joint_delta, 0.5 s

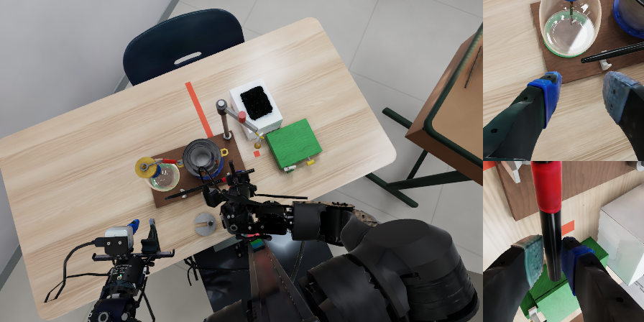R joints 11 6 -64 84 -26 14 -86, 236 -38 72, 52 -28 -81, 82 -9 56, 11. L joints 55 -46 -21 123 -42 -11 18, 210 221 190, 73 -28 -62, -36 -93 0, 31. Camera 144 1 770, 18 -8 -98, -41 -91 0

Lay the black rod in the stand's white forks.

R511469500428486487528489 L500500500500500500500501
